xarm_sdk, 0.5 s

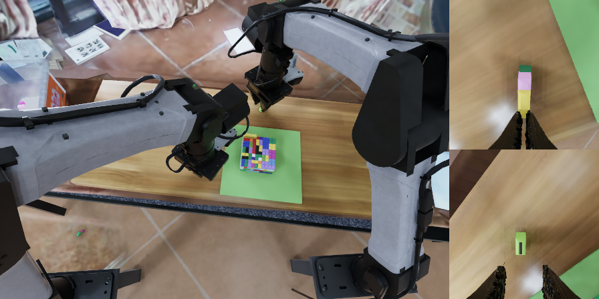R 412 -136 40, -1 0 -100, -84 -55 1, 29. L 242 25 29, -1 1 -100, -62 -78 -1, 6. Camera 55 -2 550, 41 -5 -91, -6 -100 3
right.set_servo_cartesian([412.3, -135.8, 39.9, 179.5, 0.1, -56.8])
right.set_gripper_position(264)
left.set_servo_cartesian([241.9, 25.4, 28.7, -179.7, 0.8, -38.3])
left.set_gripper_position(52)

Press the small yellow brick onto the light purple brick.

right.set_servo_cartesian([412.1, -135.9, 39.9, 179.5, 0.1, -56.8])
left.set_servo_cartesian([244.3, 22.2, 32.1, -179.8, 0.2, -38.0])
left.set_gripper_position(0)
